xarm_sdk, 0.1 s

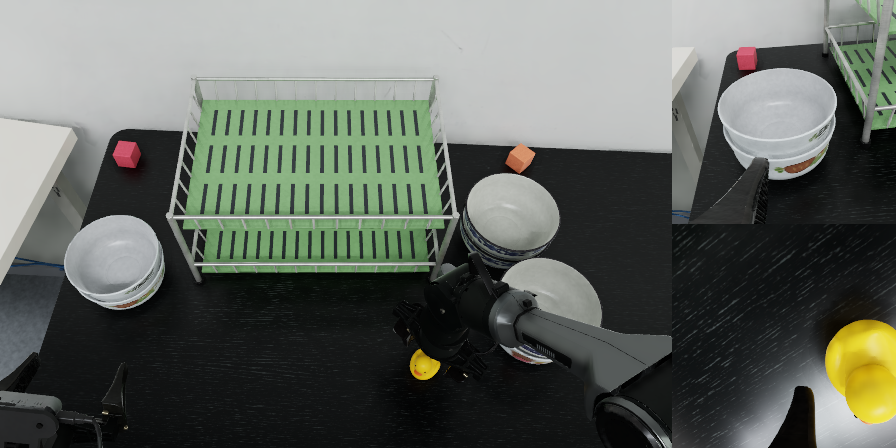R 254 -160 69, 2 1 -100, -64 -77 -2, 64. L 180 285 200, 95 -4 -30, -7 -99 -9, 100. Camera -12 -17 859, 52 0 -85, 1 -100 1
right.set_servo_cartesian([253.6, -159.9, 68.5, -178.6, -0.5, -39.9])
right.set_gripper_position(548)
left.set_servo_cartesian([180.4, 285.5, 200.3, -162.8, -71.8, -20.6])
left.set_gripper_position(850)

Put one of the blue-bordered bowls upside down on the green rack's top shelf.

right.set_servo_cartesian([252.5, -166.0, 73.6, -178.4, -0.9, -39.5])
right.set_gripper_position(555)
left.set_servo_cartesian([180.4, 285.4, 200.4, -162.8, -71.8, -20.6])
